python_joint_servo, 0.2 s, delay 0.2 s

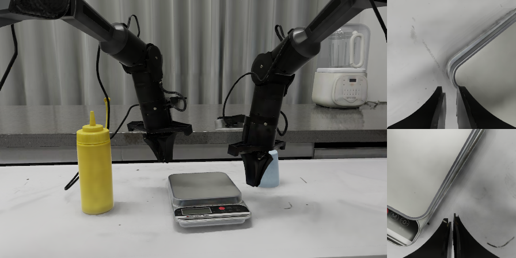R joints 25 102 -65 8 53 -17, 295 -126 57, -1 12 -99, 63 -77 -10, 0. L joints -29 113 -87 -6 55 5, 373 58 86, 17 -17 -97, -54 -84 5, 9. Camera -285 19 291, 98 -4 -21, -4 -100 0
right.servo_j([0.441, 1.786, -1.140, 0.140, 0.921, -0.298])
right.gripper.move(0.000)
left.servo_j([-0.501, 1.973, -1.521, -0.113, 0.952, 0.091])
left.gripper.move(0.009)

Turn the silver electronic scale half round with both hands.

right.servo_j([0.440, 1.759, -1.124, 0.152, 0.959, -0.319])
left.servo_j([-0.480, 2.001, -1.495, -0.138, 1.035, 0.104])
left.gripper.move(0.000)
